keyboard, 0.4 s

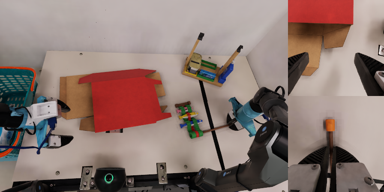R 461 690 255, 6 100 0, 29 -2 -96, 7. L -212 622 207, 58 79 19, 25 5 -97, 92. Camera 711, 9 88 47, 99 -10 0

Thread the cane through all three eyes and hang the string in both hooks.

R> d1 w1 x7
